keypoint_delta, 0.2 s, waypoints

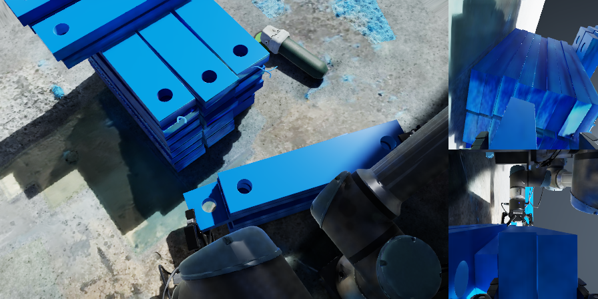R 471 915 436, -95 0 -31, 0 -100 0, 69. L -75 963 257, -22 1 98, -29 -95 -6, 87. Camera 1100, 0 91 42, 100 0 0

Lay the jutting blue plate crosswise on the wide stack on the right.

R522498507502469499499550498 L499500499500495501502504501
